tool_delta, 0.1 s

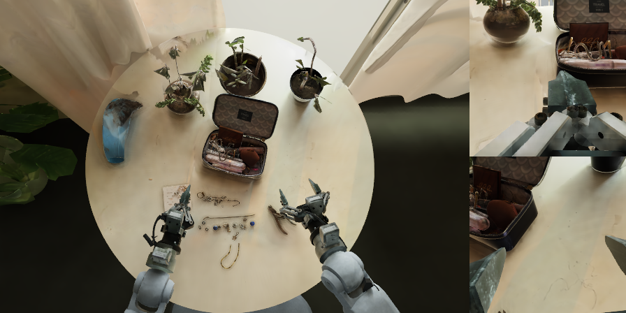R 172 1250 174, -30 54 79, 94 2 34, 88. L -131 1255 169, 26 27 93, 96 1 -27, 0. Camera 1353, 0 98 20, 100 0 0

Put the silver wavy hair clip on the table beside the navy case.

R521480522507492491500 L500500500500500500500
